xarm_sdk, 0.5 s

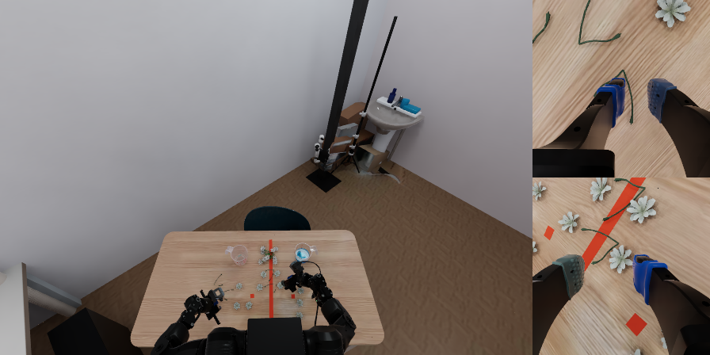R 320 -76 73, 26 67 -70, 56 -69 -46, 42. L 214 255 65, 25 -30 -92, -80 -60 -2, 21. Camera -94 13 1249, 69 0 -72, -1 -100 -2
right.set_servo_cartesian([320.2, -76.0, 72.9, -146.4, -33.4, 18.7])
right.set_gripper_position(374)
left.set_servo_cartesian([214.4, 255.4, 65.3, -178.7, -22.6, -53.5])
left.set_gripper_position(188)

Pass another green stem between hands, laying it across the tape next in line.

right.set_servo_cartesian([320.2, -76.1, 72.8, -146.4, -33.3, 18.6])
right.set_gripper_position(378)
left.set_servo_cartesian([194.6, 278.7, 53.7, -179.9, -19.6, -54.8])
left.set_gripper_position(183)
